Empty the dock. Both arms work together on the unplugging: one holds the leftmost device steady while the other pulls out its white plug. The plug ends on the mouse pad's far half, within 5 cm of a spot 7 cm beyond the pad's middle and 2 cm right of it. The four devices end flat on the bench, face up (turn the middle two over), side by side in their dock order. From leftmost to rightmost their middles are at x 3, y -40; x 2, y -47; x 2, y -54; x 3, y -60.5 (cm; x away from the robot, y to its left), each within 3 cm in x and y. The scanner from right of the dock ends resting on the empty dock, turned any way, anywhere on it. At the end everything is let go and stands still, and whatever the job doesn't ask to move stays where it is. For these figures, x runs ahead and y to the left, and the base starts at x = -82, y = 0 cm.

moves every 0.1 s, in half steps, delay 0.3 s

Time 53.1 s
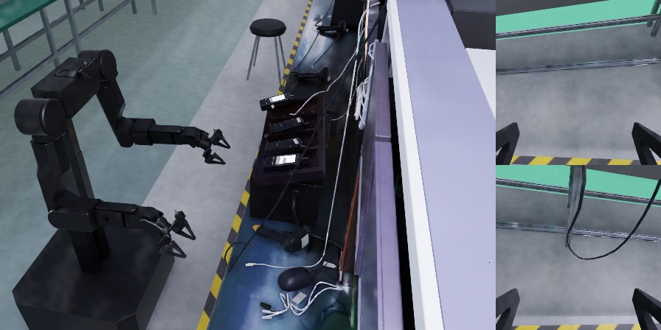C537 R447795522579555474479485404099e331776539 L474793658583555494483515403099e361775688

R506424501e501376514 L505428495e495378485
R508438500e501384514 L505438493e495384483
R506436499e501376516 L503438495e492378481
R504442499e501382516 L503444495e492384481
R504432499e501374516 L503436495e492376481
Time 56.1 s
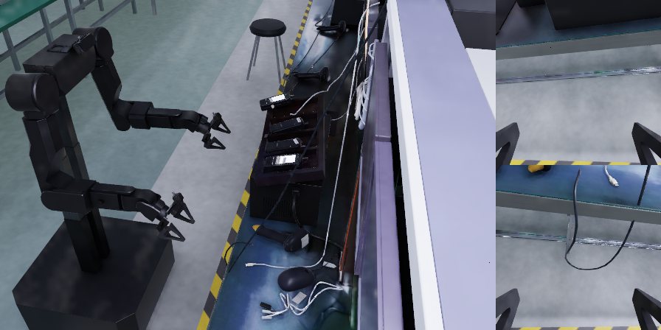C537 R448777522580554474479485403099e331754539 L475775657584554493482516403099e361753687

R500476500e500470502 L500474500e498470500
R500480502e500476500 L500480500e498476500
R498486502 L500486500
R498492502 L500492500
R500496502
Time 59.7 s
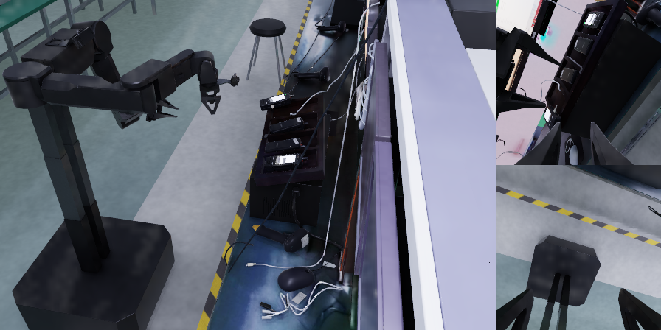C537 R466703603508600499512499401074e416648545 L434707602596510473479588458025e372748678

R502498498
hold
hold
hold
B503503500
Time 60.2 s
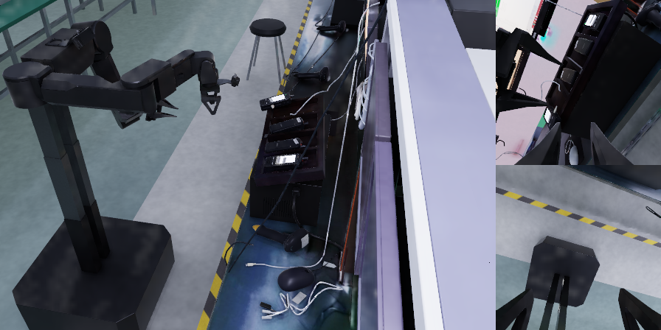C537 R466704603508600498511497401074e417648546 L433707602596510473479588458025e373748678

B507507500
B510510500
B513513500
B515515500
B515515500
B515515500
B515515500
B515515500
B515515500
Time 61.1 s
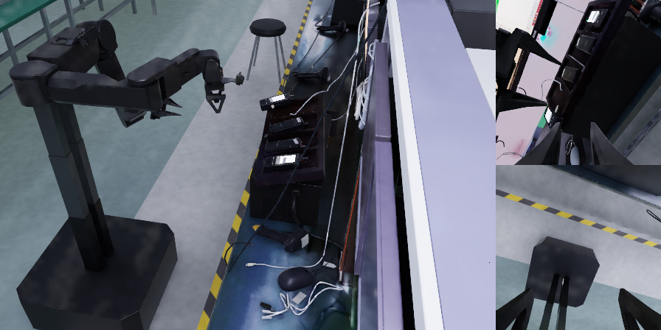C537 R471704606508600498511498401074e421648549 L438707606596510473479588458025e377748681

B515515500
B515515500
B515514500
B515514500
B515514500
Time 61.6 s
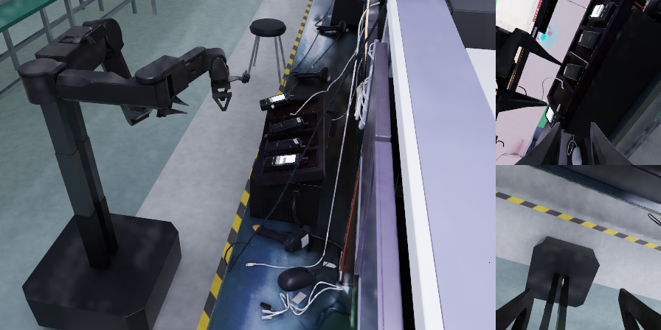C537 R476704610508600498511498401074e426648552 L443707609596510473479588458025e382748684

B515515500
B515515500
B515515500
B515515500
B515515500
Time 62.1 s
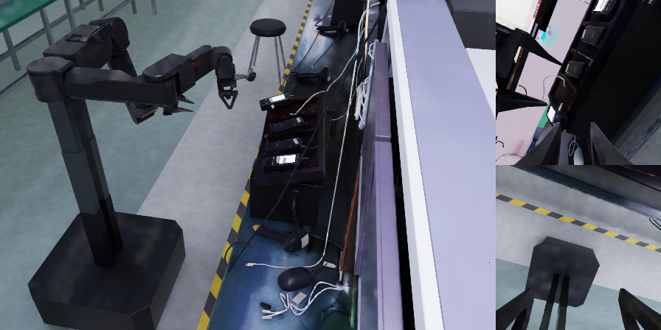C537 R482704613508600498511498401074e432648556 L449707613596510473479588458025e388748688

B515515500
B515514500
B515514500
B515514500
B515515500
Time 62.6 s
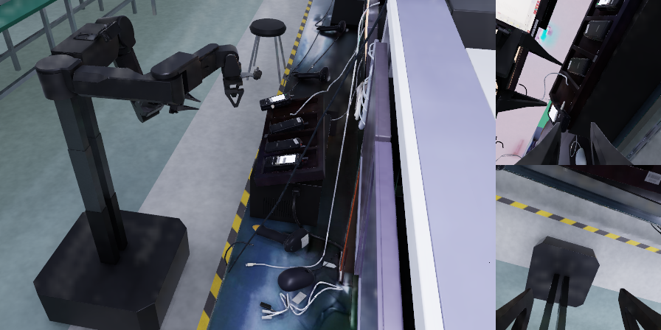C537 R487704617508600498511498401074e437648560 L454707616596510473479588458025e393748692

B515515500
B515515500
B515515500
B515515500
B515515500
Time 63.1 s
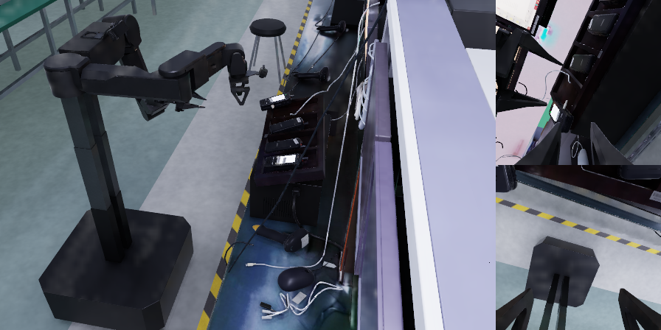C537 R492704620508600498511498401074e442648563 L459707620596510473479588458025e398748695

B515515500
B515514500
B515514500
B514514500
B514515500
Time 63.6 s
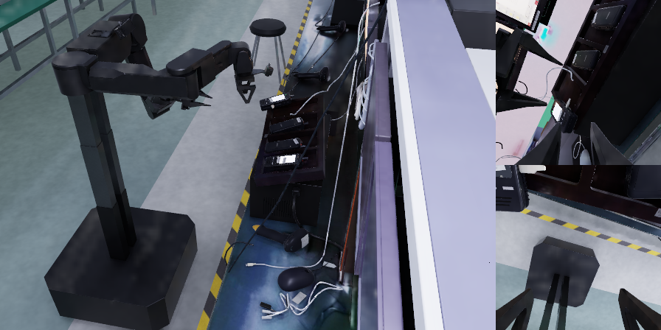C537 R497704623508600498511498401074e447648566 L464707623596510473479588458025e403748698

B514515500
B515515500
B515515500
B515515500
B515515500
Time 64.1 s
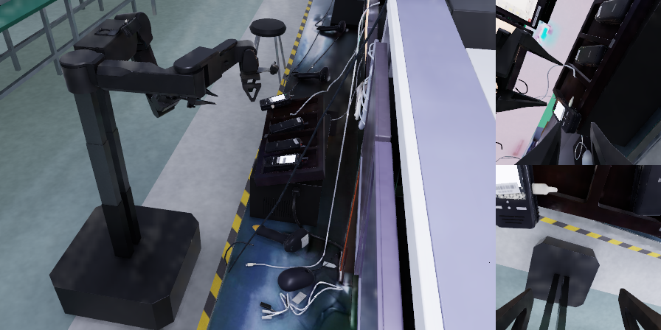C537 R502704627508600498511498401074e452648570 L470707627596510473479588458025e408748702

B515515500
B515514500
B515514500
B515514500
B515515500
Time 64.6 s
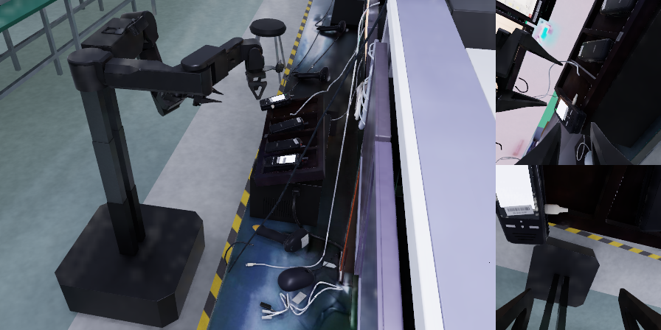C537 R507704630508600498511498401074e457648573 L474707630596510473479588458025e413748705

B515515500
B515515500
B515515500
B515515500
B515515500
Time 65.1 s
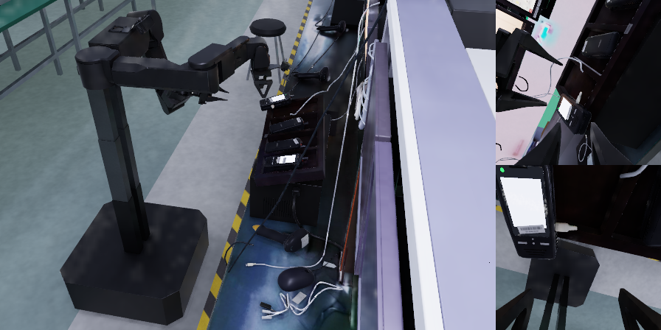C537 R512704634508600498511498401074e462648577 L479707633596510473479588458025e418748709

B515515500
B515514500
B515514500
B515514500
B515515500
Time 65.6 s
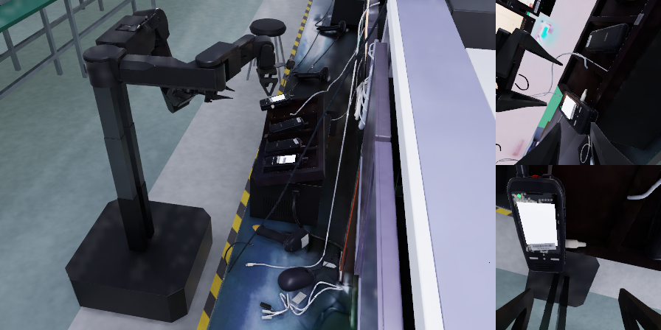C537 R517704637508600498511498401074e467648580 L485707637596510473479588458025e423748712

B515515500
B515515500
B515515500
B515515500
B515515500
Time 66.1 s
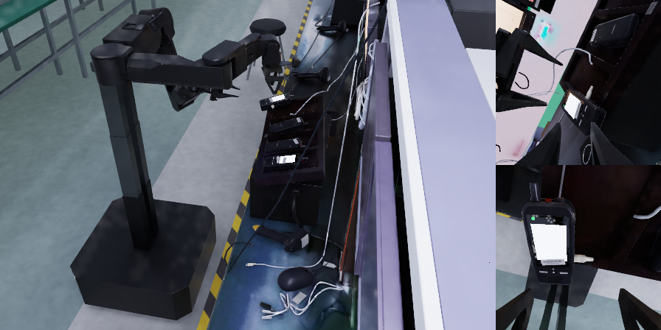C537 R522704641508600498511498401074e472648583 L490707640596510473479588458025e428748716

B515515500
B515514500
B515514500
B511511500
B508508500
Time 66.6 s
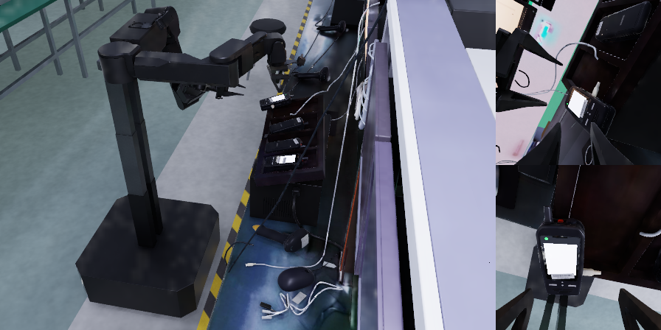C537 R528704644508600498511498401074e477648587 L495707644596510473479588458025e433748719

B504504500
hold
hold
hold
R505514503
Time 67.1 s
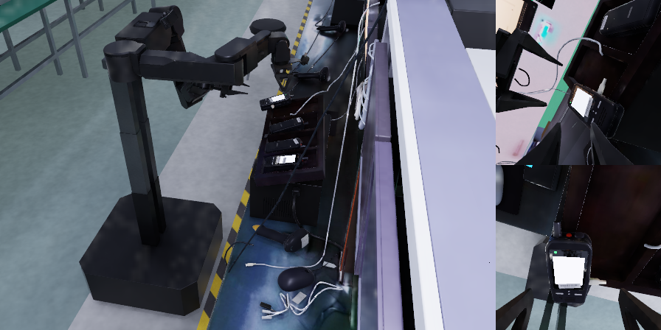C537 R530704646508600498511498401074e481648590 L498707646596510473479588458025e436748721

R508532511498504500500
R509548513496506501500
R507564513496506503500e509512535
R505558503496506503500e505504526
R509538492494504499500
R507526495
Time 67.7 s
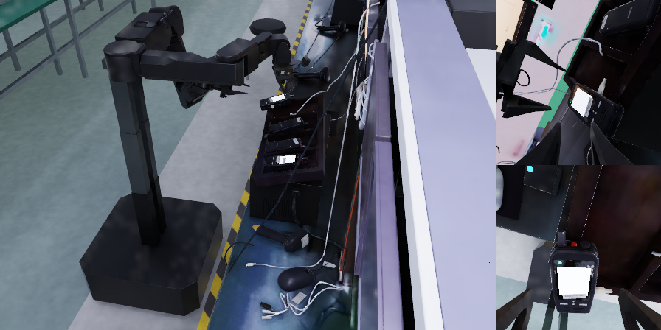C537 R532711650508600499510498400074e481650592 L498707646596510473479588458025e436748721

R504530497
R500528498e501502506
R499518496e501494506
R501504496
R506492499
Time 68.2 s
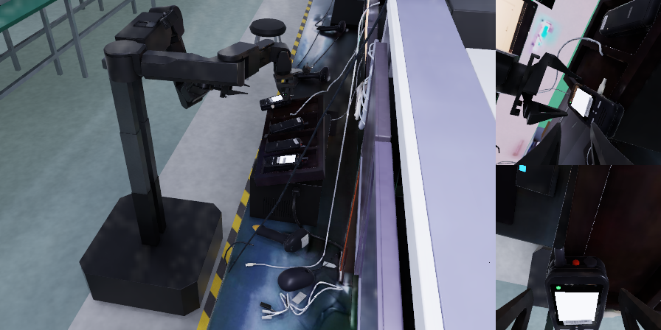C537 R533718649508600497507496400074e482651595 L498707646596510473479588458025e436748721

R504496499
hold
hold
hold
hold
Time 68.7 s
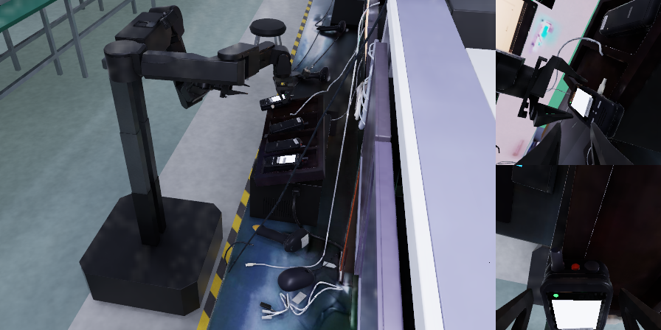C537 R533718649508600496507496400074e482651596 L498707646596510473479588458025e436748721

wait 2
R500498498500500500460
R500500500500500500460
R500500498500500500460
R500500500500500500460
R500500500500500500460
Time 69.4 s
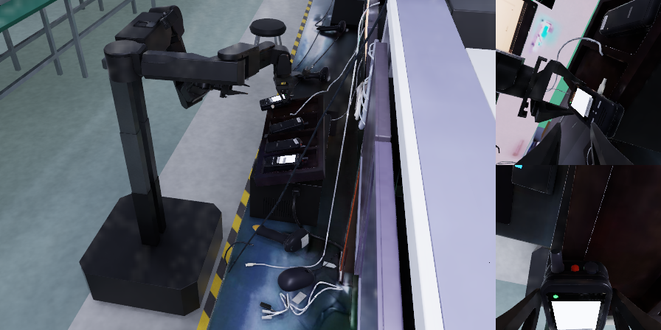C537 R533718649508600496507495400054e482651596 L498707646596510473479588458025e436748721

R500498500500500500460
R498480498 L502498500
R498462498500502500490
R509460492502514500490 L513496493
R516468487504526499490 L522492488
R517482484507532505490e498476513 L530490486
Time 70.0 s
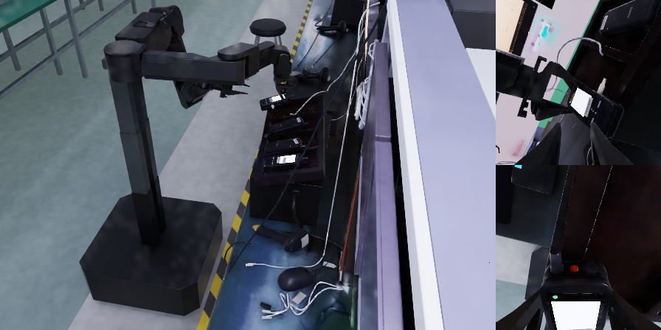C537 R533717648508600495507495400054e482650596 L498707646596510473479588458025e437748721

R520480488509532504490e497474517 L532494486
R531472480500532498490 L532496488
R526478479504534501490 L532494486
R521484482505534503490 L532494486
R519484484507534503490 L532494486
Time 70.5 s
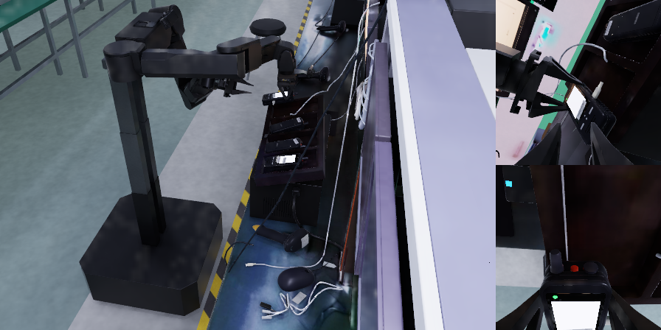C537 R538712643506600496479497402054e482646599 L504705643596510472479588458025e442747717

R517484493507528503490 L526498489
R514484499507520503490e499488516 L523498492
R507488505506512501490 L513500495
R506486501 L508500498
R500490500
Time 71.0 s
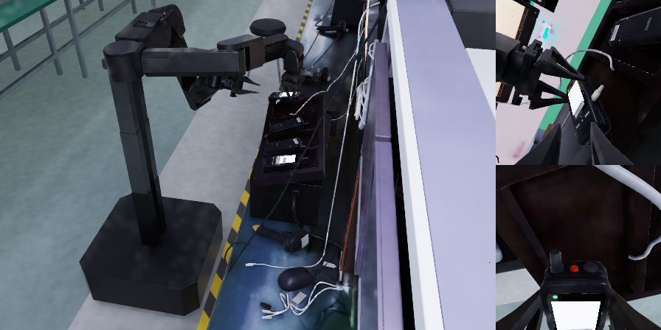C537 R541711640502600498458499409054e482645601 L509703640596510472479588458025e446746715

R500490500
R500490500
R500490500
R500492500
R500492500
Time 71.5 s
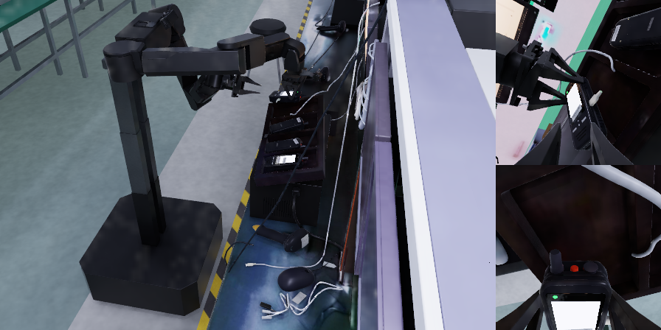C537 R542710640503600497456499410054e482645603 L509703640596510473479588458025e446745714

R500494500
R500496500
hold
hold
hold
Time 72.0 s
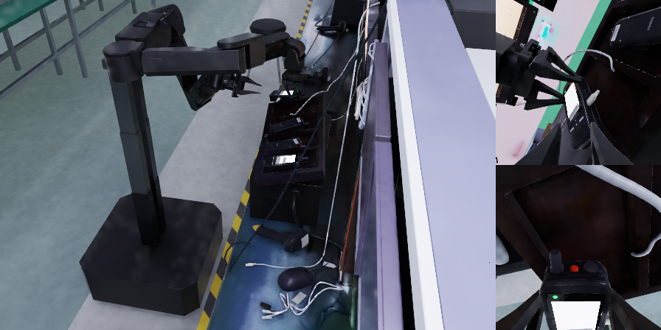C537 R542709640504600498456500410054e482644603 L510703640596510473479588458025e447745714

hold
L509506496511498496500
L519512492521494492500
L534520487535492483500
L541530480545492481500
L545540481548490483500
L546538483546490485500
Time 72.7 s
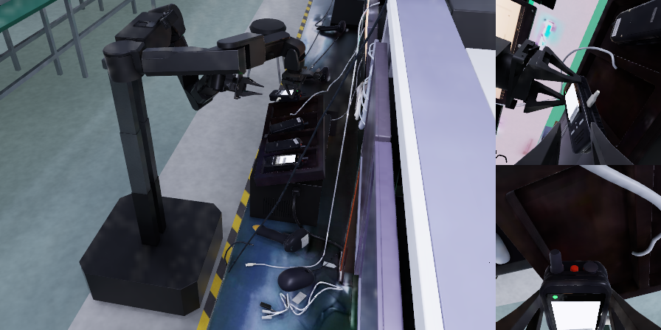C537 R542709640504600498456500410054e482644602 L513705639597507478486594468025e450744713

L536530487535494489500
L533518494523496492500
L531510500513496495500
L533506500507498497500
L533502502
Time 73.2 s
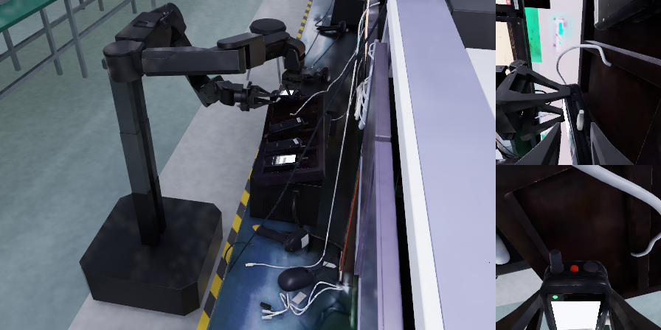C537 R542709640504600498456500410054e482644602 L524712634599502486497600498025e460739713

L533500504
L522500508504498499494
L512498510502498498494
L505498507502498498488
L503500507502498500489
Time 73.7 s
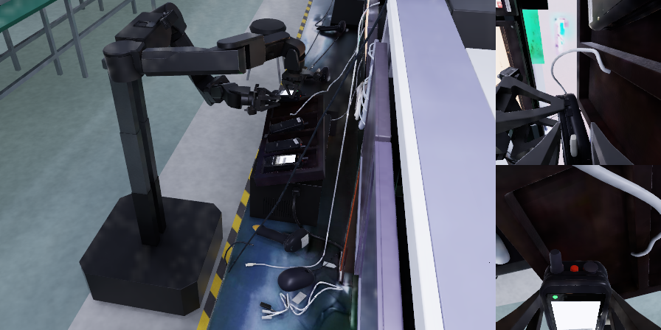C537 R542709640504600498456500410054e482644602 L530712633599501486499600500021e463737712

L503500506502498500491
L503496506502500498494
L503498506502500498495
L501500506502498500495
L501500504502498500495
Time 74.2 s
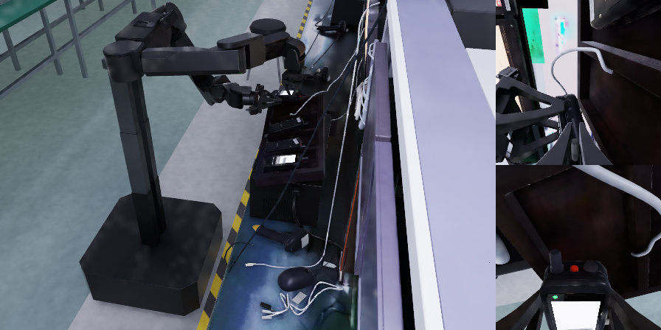C537 R542709640504600498456500410054e482644602 L530712633599501486499600500005e463736712

L501498504502500500495
L494500491500500500504
L488500480
L483500467
L479500457
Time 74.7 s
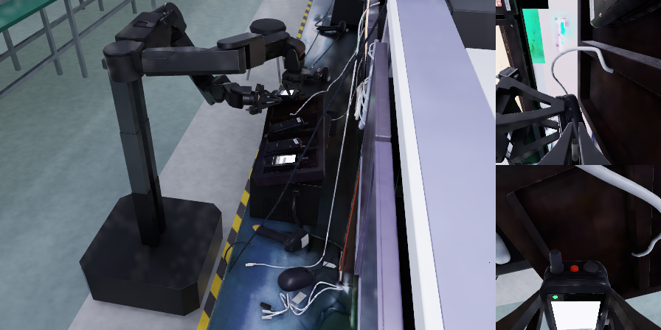C537 R542709640504600498456500410054e482644602 L530712634599501486499600500005e464736712

L476500448
L471502443500508502500
R501500506 L475500456498506502500
R499500506 L488498480
R499498504 L493498487
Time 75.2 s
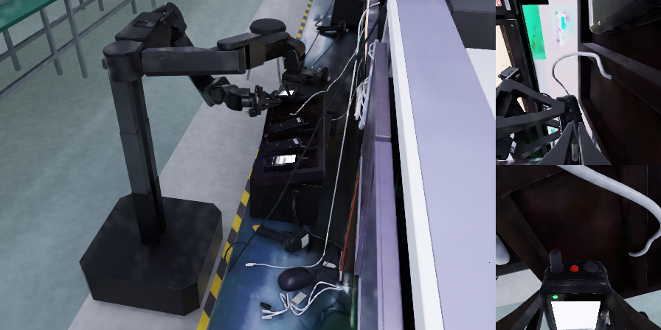C537 R542709639503600498455500411054e482644602 L527713628599501488499600501005e463736708

R499498504 L493498487
R499498504 L493498487
R499498504 L494496489
R499498504 L495498493
R499498504 L497500496
R499498504
